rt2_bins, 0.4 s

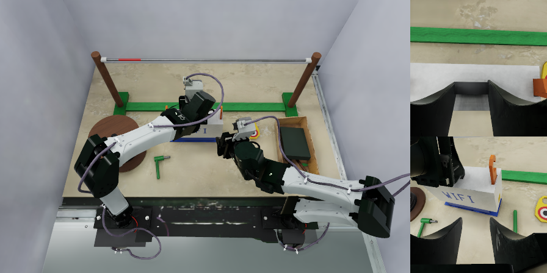R 240 -57 193, 90 36 -24, 31 -92 -22, 40. L 357 47 168, 81 -2 -58, -1 -100 2, 46. Camera -171 11 957, 48 -1 -88, 0 -100 1

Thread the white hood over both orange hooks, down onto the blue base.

0 128 128 128 128 128 128 138 128 128 120 127 129 128 254
